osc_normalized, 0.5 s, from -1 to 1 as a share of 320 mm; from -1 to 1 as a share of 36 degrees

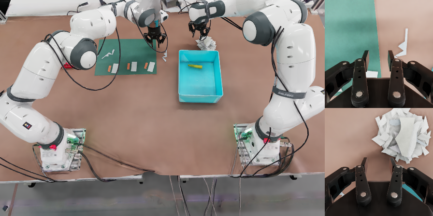R 658 -262 77, 0 1 -100, -49 -87 -1, 46. L 600 11 75, -1 -2 -100, -9 -100 2, 36. Camera -305 -22 1028, 43 0 -90, -3 -100 -2

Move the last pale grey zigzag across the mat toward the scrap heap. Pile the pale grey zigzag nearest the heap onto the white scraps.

[-0.115, 0.387, 0.001, 0.003, 0.000, 0.437, -0.06, -0.013, 0.402, 0.024, 0.028, -0.031, -0.411, 0.19]
